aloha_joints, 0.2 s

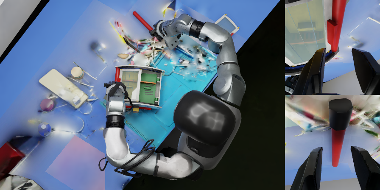R joints -56 -59 45 31 -80 -42 25, 355 -282 33, 46 -7 -88, 27 96 6, 35. L joints -106 42 -92 9 93 -48 3, 345 9 110, 34 -37 -87, 88 46 15, 34. Camera 130 154 1206, 10 -15 -98, -84 -55 0
[-1.846, 0.738, -1.605, 0.163, 1.619, -0.846, 0.047, 0.41, -0.983, -1.038, 0.781, 0.544, -1.400, -0.738, 0.435, 0.43]

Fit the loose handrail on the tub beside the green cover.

[-1.846, 0.738, -1.605, 0.163, 1.619, -0.846, 0.047, 0.42, -1.035, -1.017, 0.786, 0.587, -1.433, -0.730, 0.410, 0.44]
